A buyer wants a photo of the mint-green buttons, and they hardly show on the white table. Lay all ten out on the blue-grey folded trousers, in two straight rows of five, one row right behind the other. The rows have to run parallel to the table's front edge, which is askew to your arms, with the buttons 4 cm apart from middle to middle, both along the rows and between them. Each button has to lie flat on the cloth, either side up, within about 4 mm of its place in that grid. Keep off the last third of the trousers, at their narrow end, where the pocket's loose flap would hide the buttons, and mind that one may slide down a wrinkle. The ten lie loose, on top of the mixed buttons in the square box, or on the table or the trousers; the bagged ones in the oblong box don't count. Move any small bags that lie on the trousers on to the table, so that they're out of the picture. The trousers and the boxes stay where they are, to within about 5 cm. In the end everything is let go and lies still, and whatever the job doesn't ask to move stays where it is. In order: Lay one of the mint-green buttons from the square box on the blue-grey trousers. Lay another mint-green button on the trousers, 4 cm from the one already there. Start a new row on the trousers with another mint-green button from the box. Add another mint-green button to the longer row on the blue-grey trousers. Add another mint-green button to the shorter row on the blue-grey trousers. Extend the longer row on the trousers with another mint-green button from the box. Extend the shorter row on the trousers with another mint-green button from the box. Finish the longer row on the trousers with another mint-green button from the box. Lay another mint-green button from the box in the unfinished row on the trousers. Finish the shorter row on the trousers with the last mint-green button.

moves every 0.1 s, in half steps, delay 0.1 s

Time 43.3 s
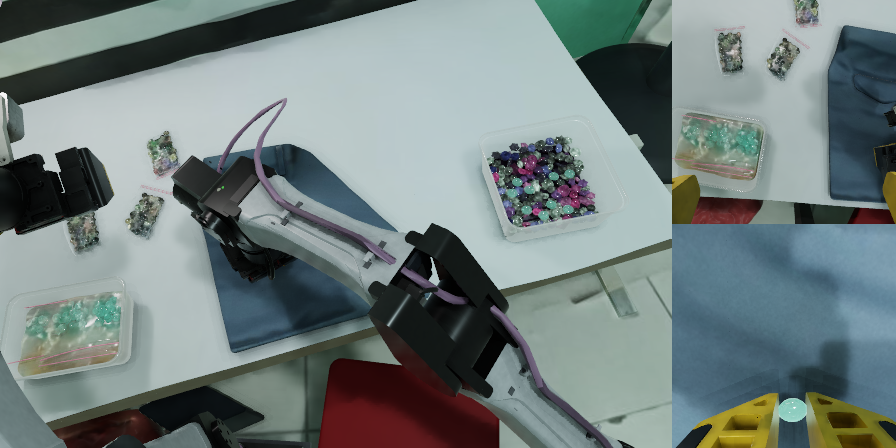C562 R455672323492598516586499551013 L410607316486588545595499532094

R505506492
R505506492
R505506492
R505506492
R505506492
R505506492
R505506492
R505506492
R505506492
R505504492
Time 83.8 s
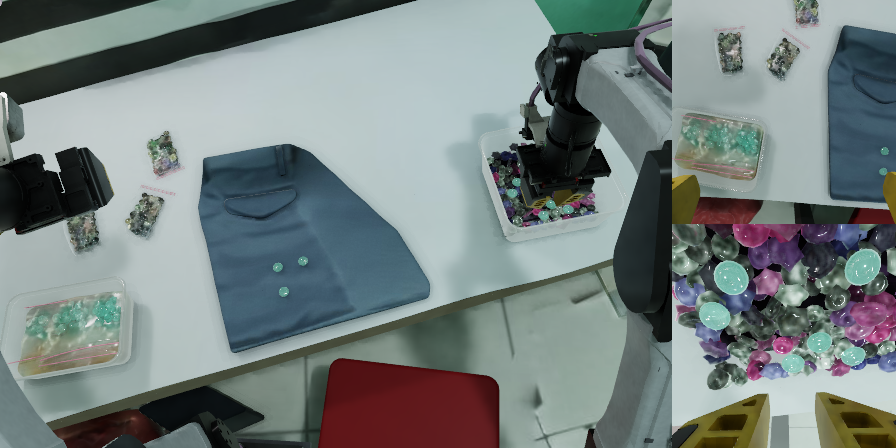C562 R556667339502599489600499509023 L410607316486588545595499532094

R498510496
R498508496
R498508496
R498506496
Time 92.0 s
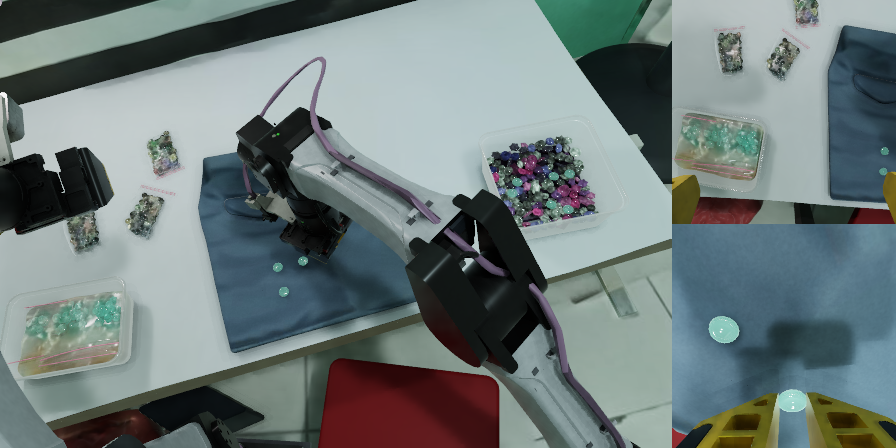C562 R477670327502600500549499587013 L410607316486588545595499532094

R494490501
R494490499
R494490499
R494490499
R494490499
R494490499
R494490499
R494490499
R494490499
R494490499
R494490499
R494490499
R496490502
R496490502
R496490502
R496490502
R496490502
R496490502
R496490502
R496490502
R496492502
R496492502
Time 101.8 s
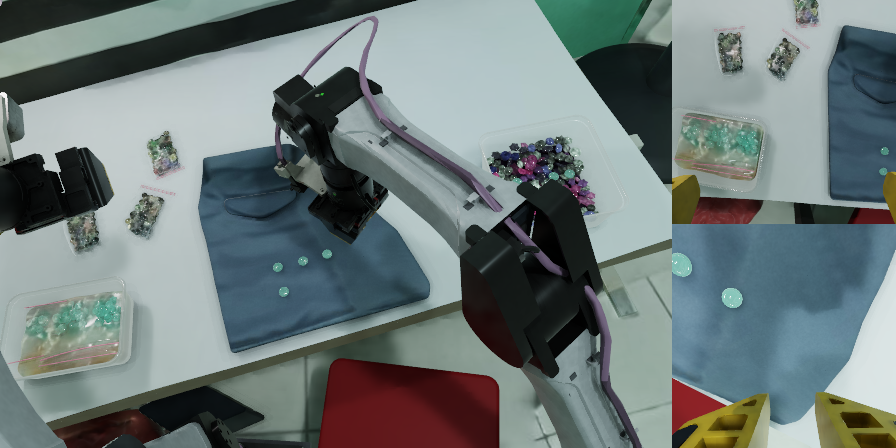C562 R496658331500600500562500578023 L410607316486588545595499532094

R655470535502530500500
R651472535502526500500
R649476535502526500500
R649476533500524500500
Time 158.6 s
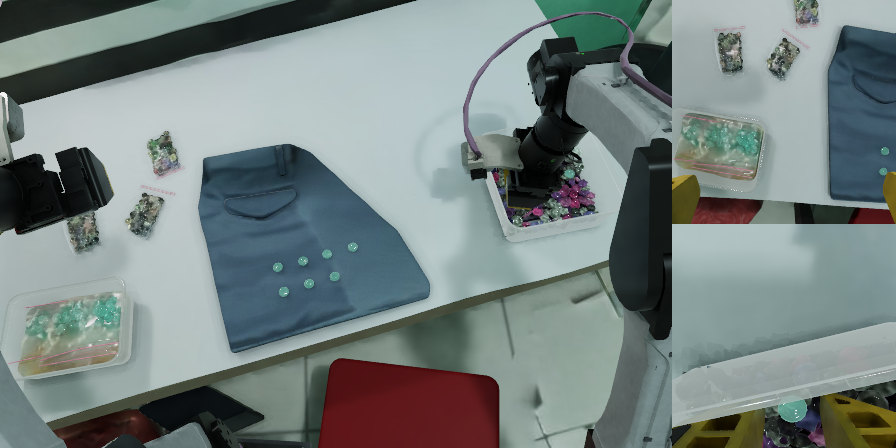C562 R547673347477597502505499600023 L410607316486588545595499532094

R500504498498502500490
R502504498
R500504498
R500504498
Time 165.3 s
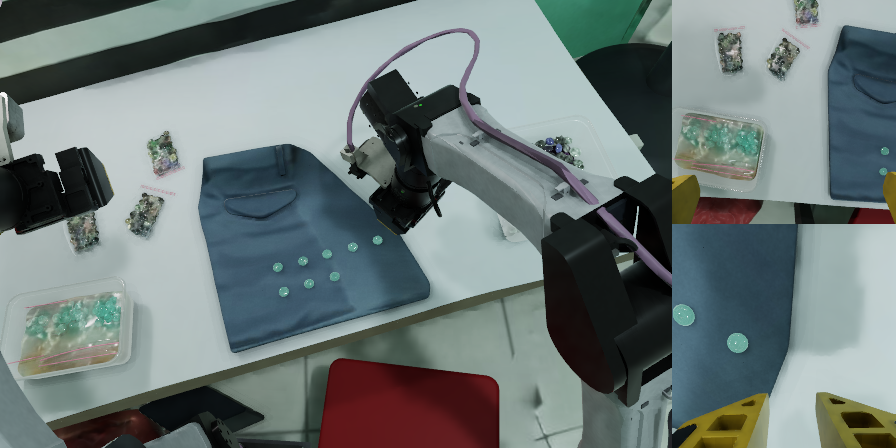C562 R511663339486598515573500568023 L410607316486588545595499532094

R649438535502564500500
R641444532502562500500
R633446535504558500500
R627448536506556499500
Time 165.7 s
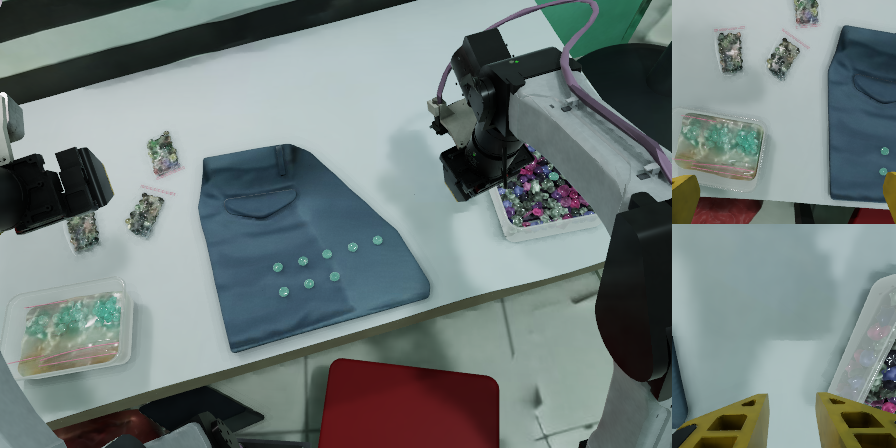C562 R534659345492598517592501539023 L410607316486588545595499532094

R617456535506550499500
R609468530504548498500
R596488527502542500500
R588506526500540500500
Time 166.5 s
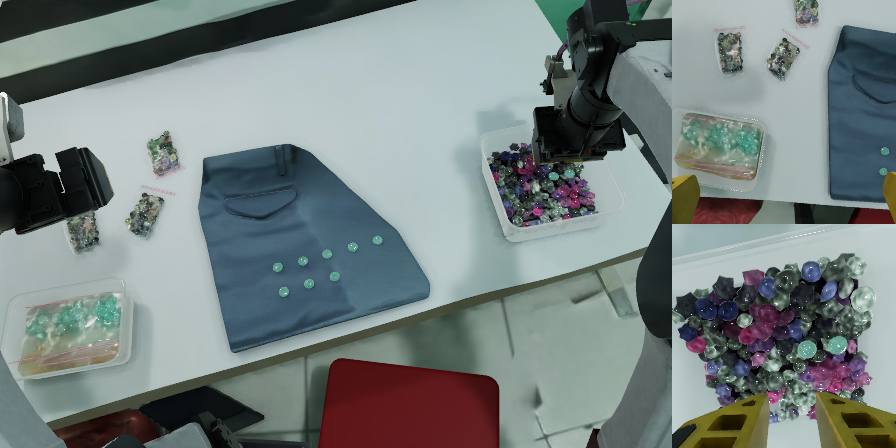C562 R560661353500598520600500499023 L410607316486588545595499532094

R513538511502506498500
R515532512
R515516512504502498500
R513504510506502499500
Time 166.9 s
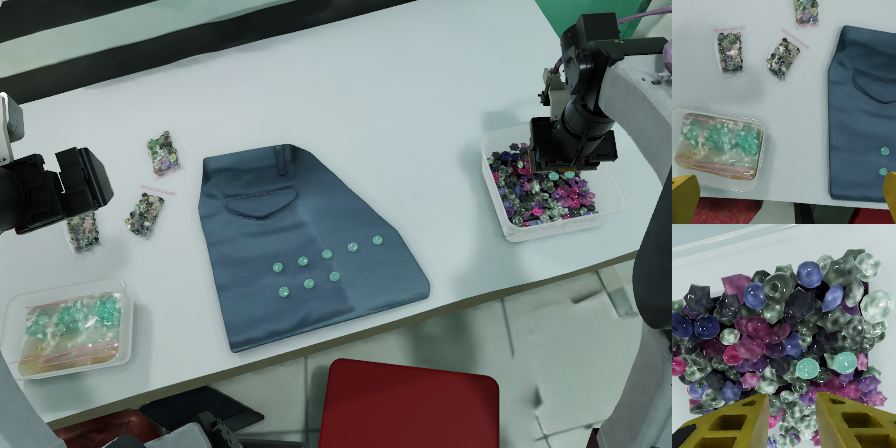C562 R561667354500598519600500497023 L410607316486588545595499532094

R513498508
R511496505
R509494505
R509494505
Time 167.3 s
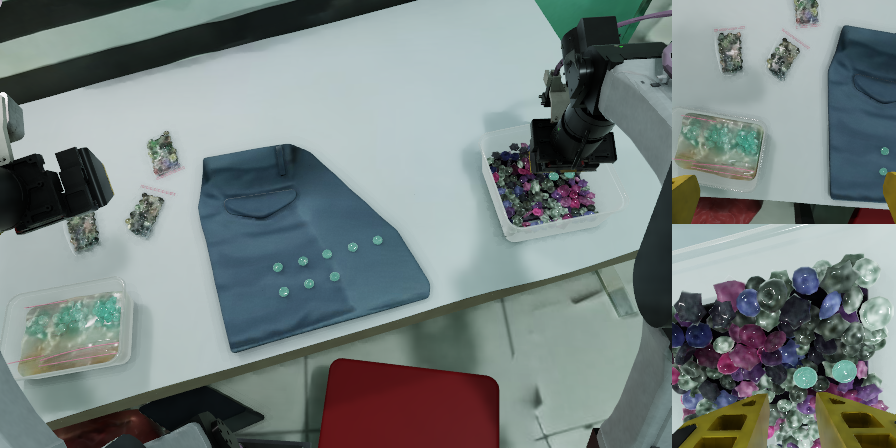C562 R561667354501598520600500497023 L410607316486588545595499532094

R510494503
R510494503
R510494503
R510494503
R510494503
R510494503
R508494503
R506494503
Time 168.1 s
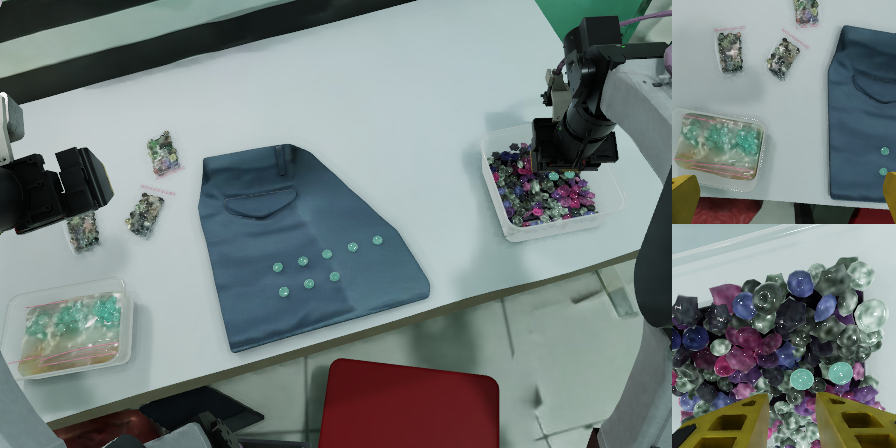C562 R562667354501598520600500496023 L410607316486588545595499532094

R502494502
R502494502
R502494502
R502494502
R502494502
R502494502
R502494502
R500494502
R500494502
R500494502
R500494502
R502506502
R504516502
R504520500
R506524497
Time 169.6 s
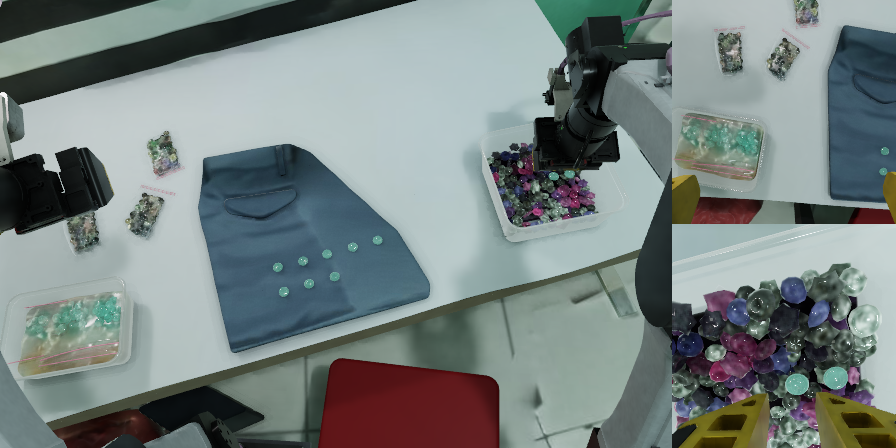C562 R563668355501598522600500496023 L410607316486588545595499532094

R504524498
R502520498
R500522498
R500524496
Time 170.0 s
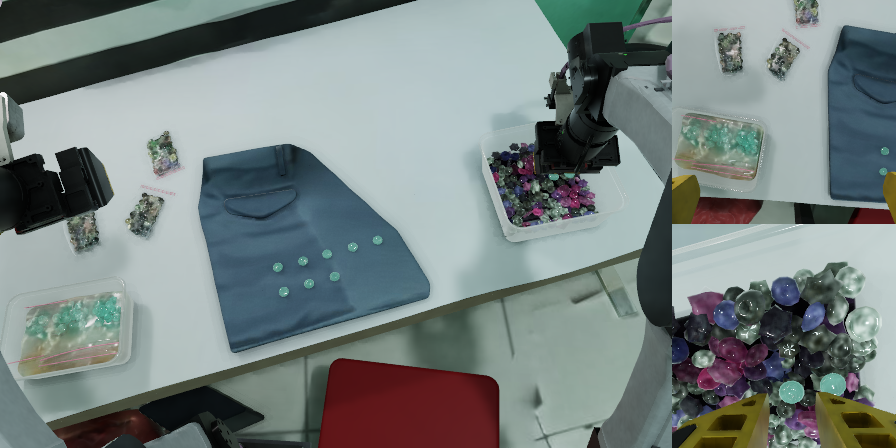C562 R563670355501597523600500496023 L410607316486588545595499532094

R500526496
R500526496
R498524496
R499526494
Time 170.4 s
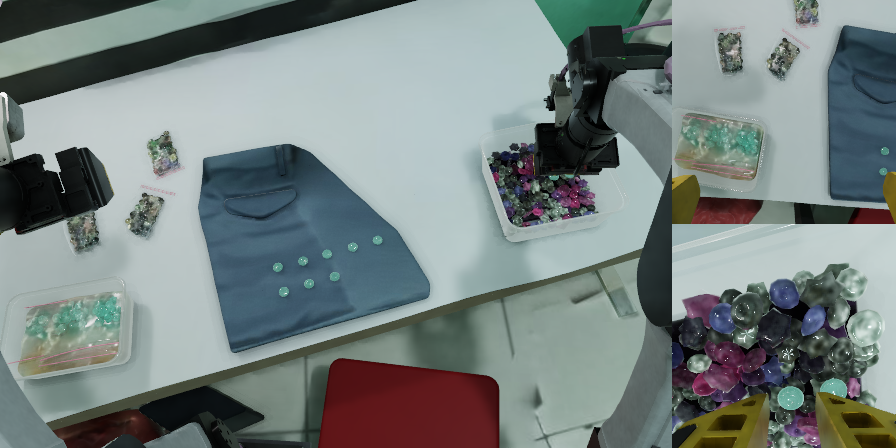C562 R563671355501597523600499496023 L410607316486588545595499532094

R499524494
R499522494494500499500
R499520494494500499500
R499520494494500499500
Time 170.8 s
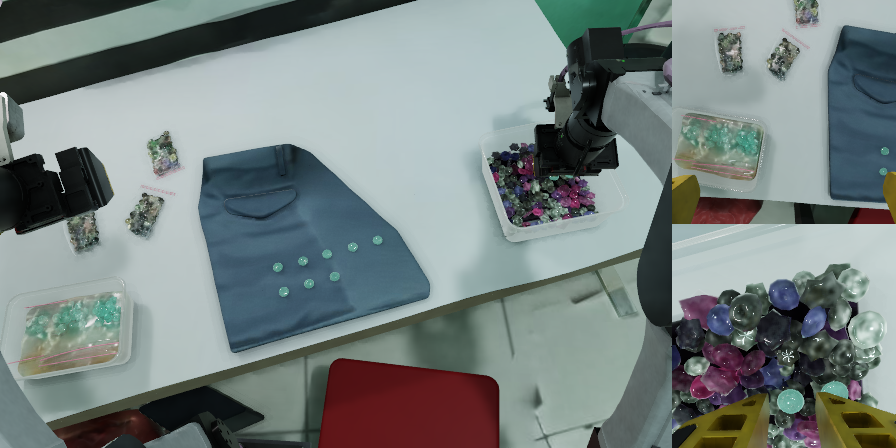C562 R563671355502597523600499496023 L410607316486588545595499532094

R499520494
R497520494
R496518496
R496510496
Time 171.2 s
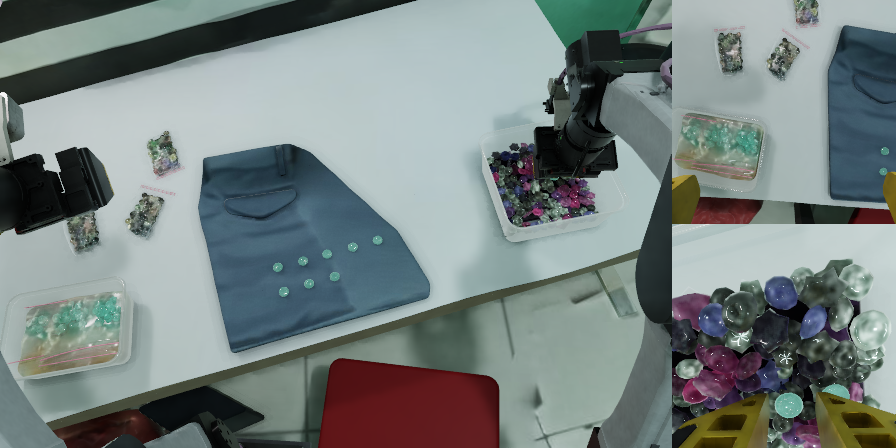C562 R564673355502598522600499496023 L410607316486588545595499532094

R498506496
R498504498
R496504498
R496504498
R496504498
R498504498
R498504498
R498504498
R498504498
R498504498
R498504498
R498504498
R498504498
R498504498
R500504498
R500504498
R500504498
R500504498498500500485
R500504498498500500485
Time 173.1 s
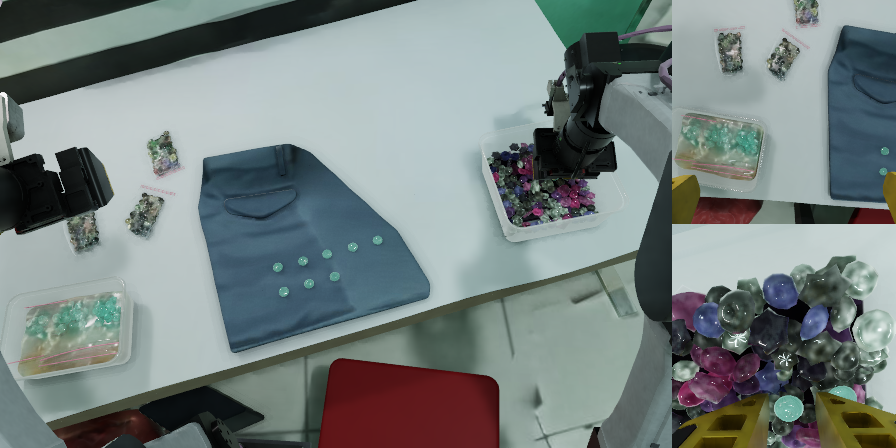C562 R564673355502598522600499496020 L410607316486588545595499532094

R500504496498500502493
R500504496
R498504496
R496504496
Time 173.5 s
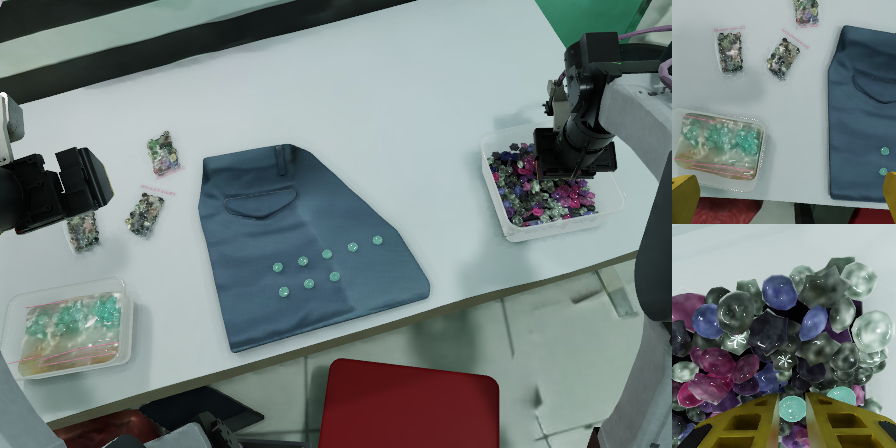C562 R564673355502598521600499496013 L410607316486588545595499532094

R496470498498498502505
R498436496
R491398493
R485368494502496500500
R443374471502486500500
R401388447502478500500
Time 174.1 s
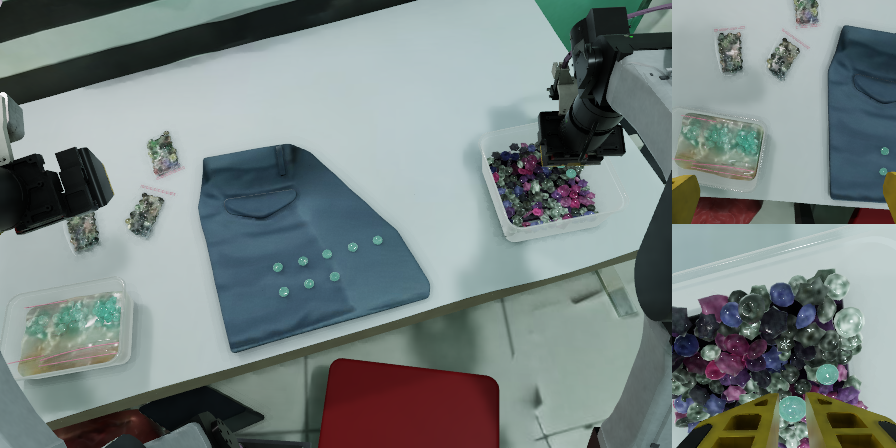C562 R563662356502598520600499497013 L410607316486588545595499532094

R363416428502472502500
R350442423502472502500
R356472419500476502500
R361490426502480502500
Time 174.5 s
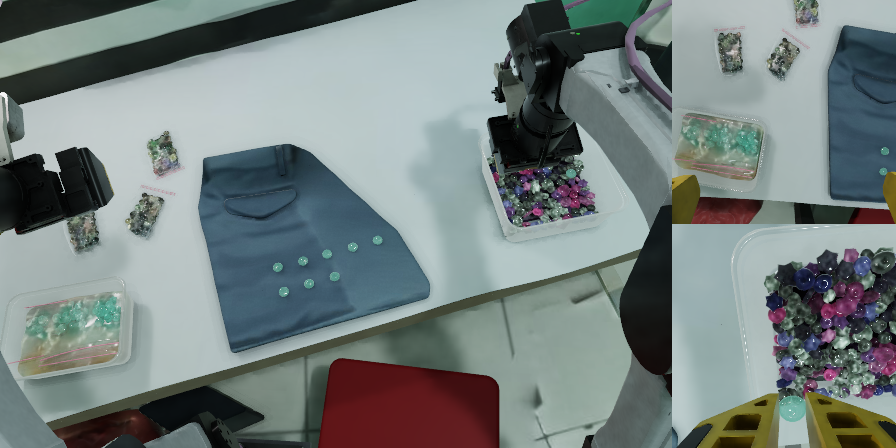C562 R541655346498598520599499514013 L410607316486588545595499532094

R369496433504482500500
R371496445510484503500
R378492456514486504500
R384492461513486506500
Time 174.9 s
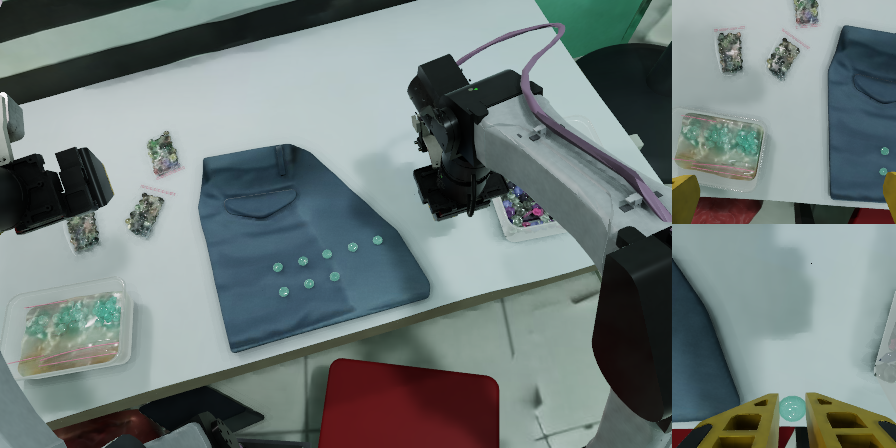C562 R516660332497599515595498531013 L410607316486588545595499532094

R393488468513488506500
R401492471511490505500
R410498474509492505500
R418506477506492505500
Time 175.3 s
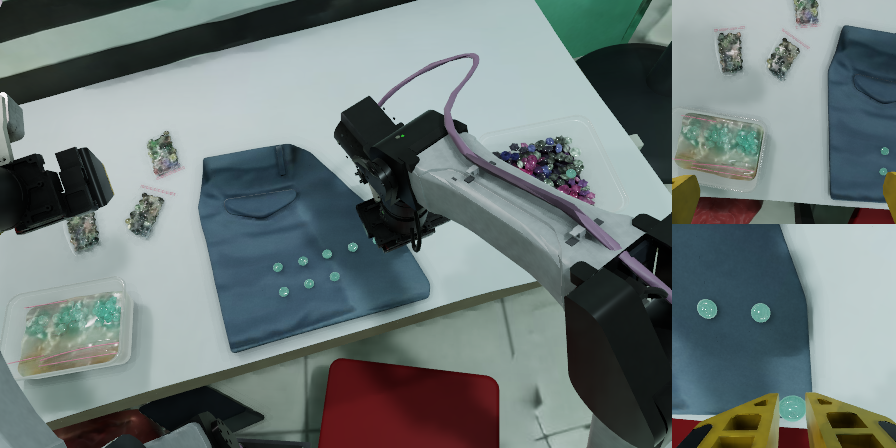C562 R499661325494598517591498541013 L410607316486588545595499532094

R428512482506494503500
R435514489506494505500
R452514499508496505500
R465516508509496507500
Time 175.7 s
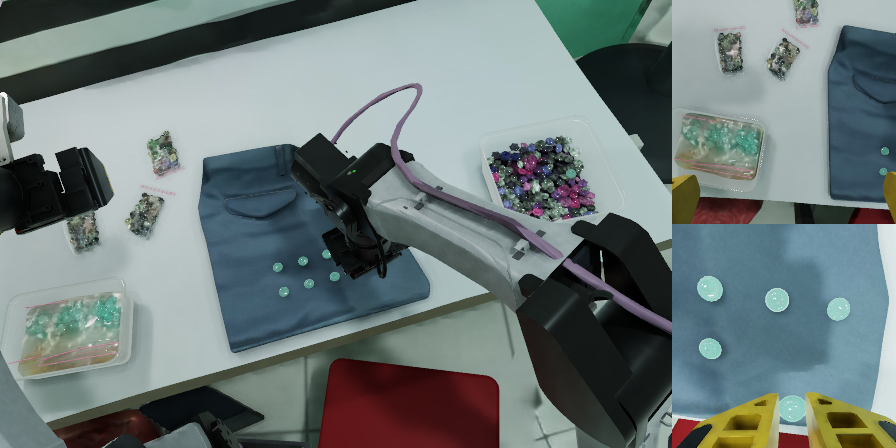C562 R489667319494599516588498547013 L410607316486588545595499532094

R481518512508498505500
R489522509506496505500
R493512507506496503500
R493502507506498503500
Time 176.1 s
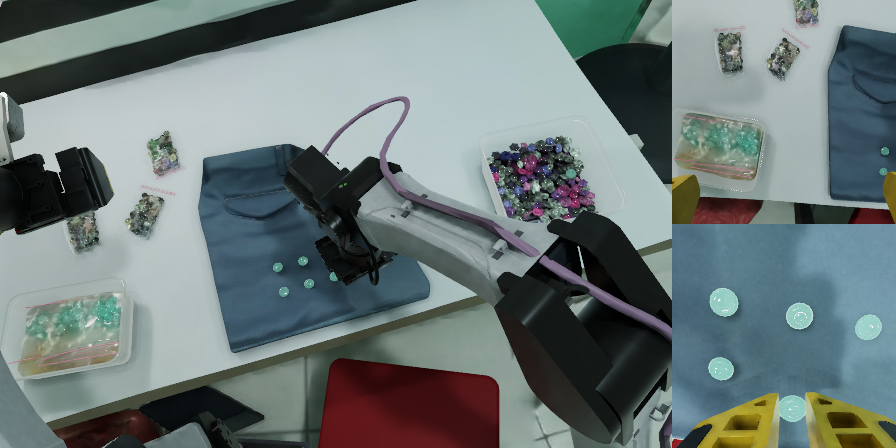C562 R488672320493598517588499547013 L410607316486588545595499532094

R491490507506498503500
R493490507506498503500
R493490505
R493490505
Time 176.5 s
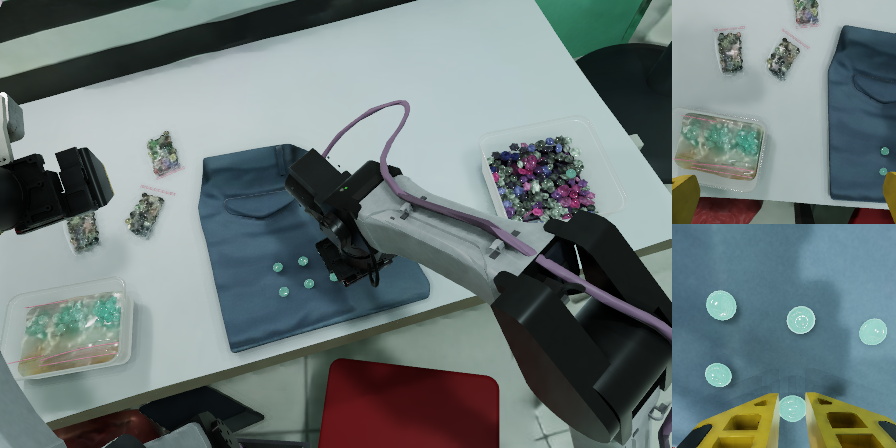C562 R488672320492598518588499547013 L410607316486588545595499532094

R496490504
R496490504
R496490504
R496490504
R496490504
R496490504
R496490504
R496490504
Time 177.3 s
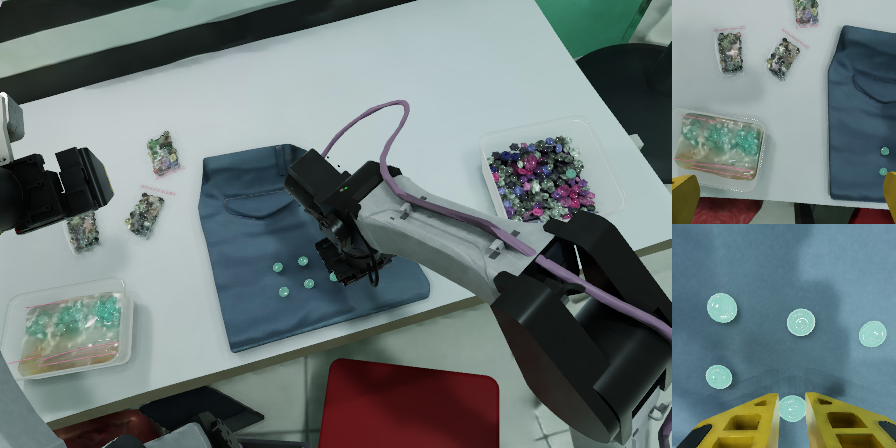C562 R488672321492598518588498547013 L410607316486588545595499532094

R496490504
R498490504
R498490504
R498492504
R498490504
R498492502
R498490502
R498492502
R498492502
R498492502
R498492502
R498500502
R496506502
R498512500
R498518498
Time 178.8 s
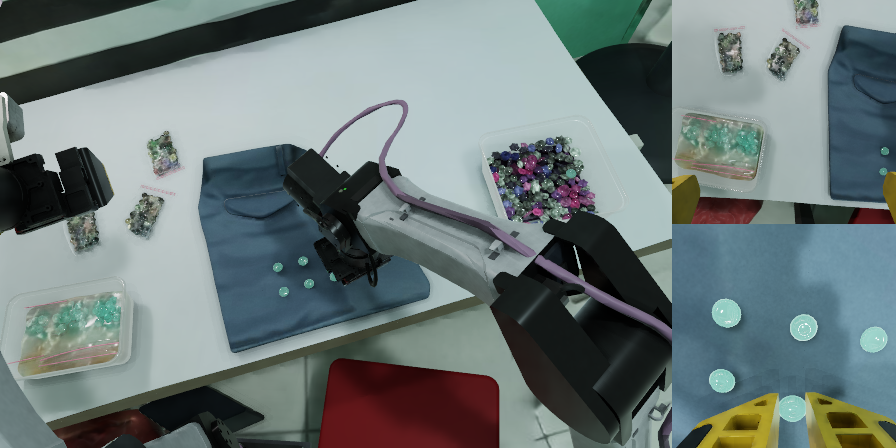C562 R487672321491598520588498548013 L410607316486588545595499532094

R500522498
R500522498
R500520498
R502520498
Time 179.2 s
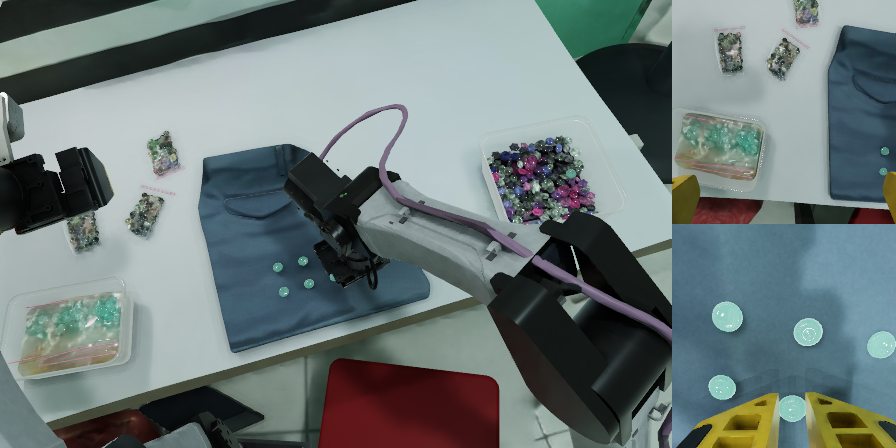C562 R486674321490597520588499548013 L410607316486588545595499532094

R502516498
R502516496
R504514496
R504514496
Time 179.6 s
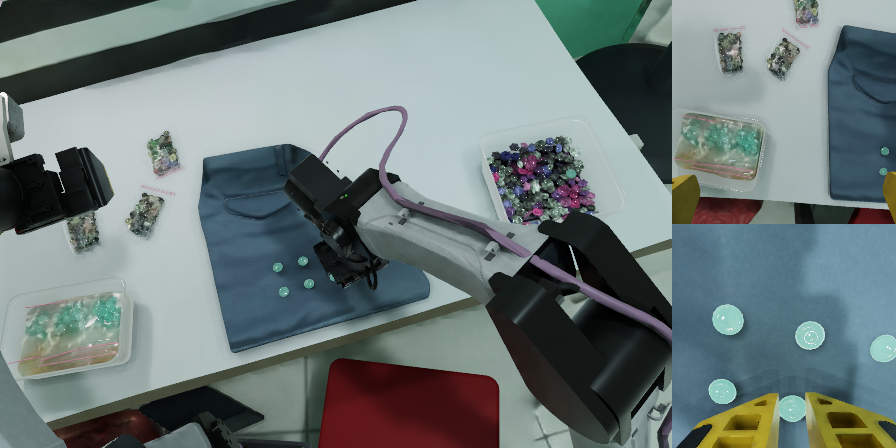C562 R486674321490597521588499548013 L410607316486588545595499532094

R504514496
R504514496
R504514496
R504514496
R504512496
R504508496
R502504498
hold
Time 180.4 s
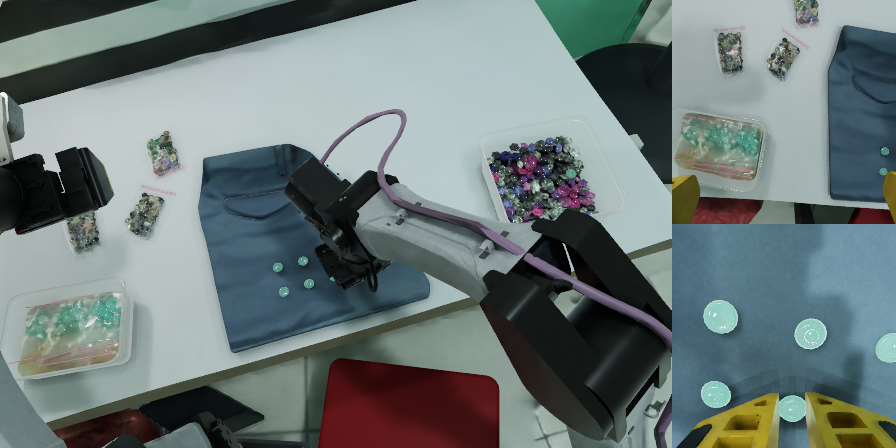C562 R487675321491598519588498548013 L410607316486588545595499532094

hold
hold
R500500500500500500514
R500500500500500500510
R500500500500500500506
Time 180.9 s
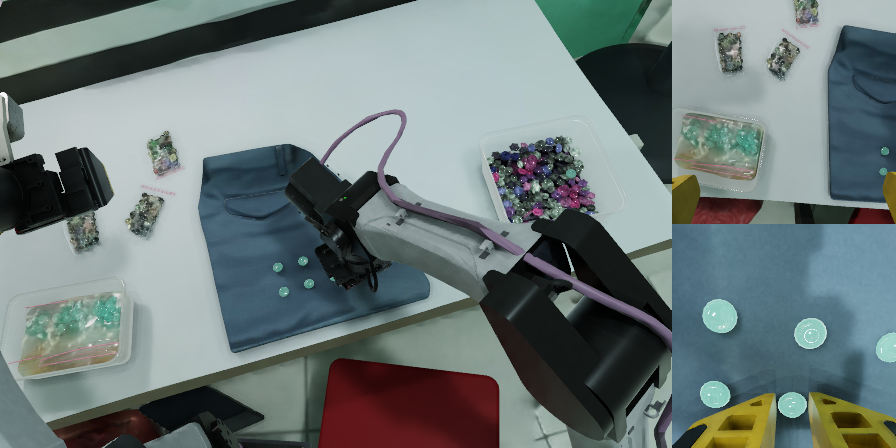C562 R487675321491598519588498548024 L410607316486588545595499532094

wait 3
R500466500
R500432500
R529414513500518500500
R555402528504538502500
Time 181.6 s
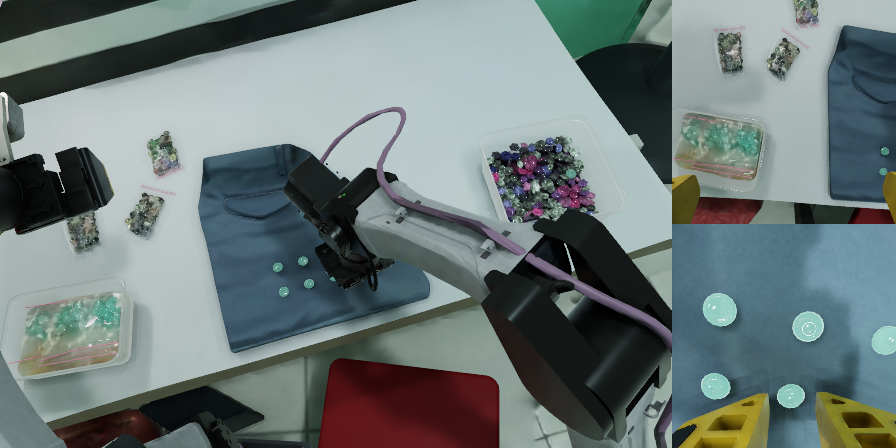C562 R487672321492598518588498548023 L410607316486588545595499532094

R600412537504556502500
R633422551506570501500
R645430556508576501500
R647440551506576499500
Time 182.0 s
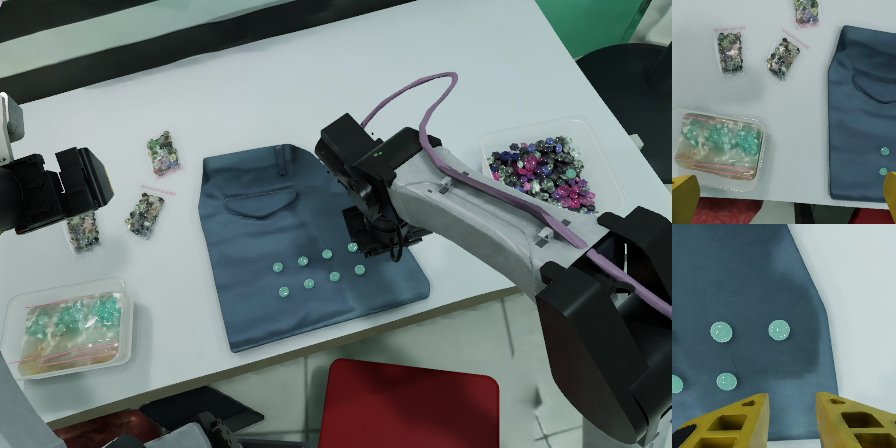C562 R503663330498598522598497520023 L410607316486588545595499532094

R644446546504574498500
R642448544504574498500
R639444550508574501500
R639442554510574501500
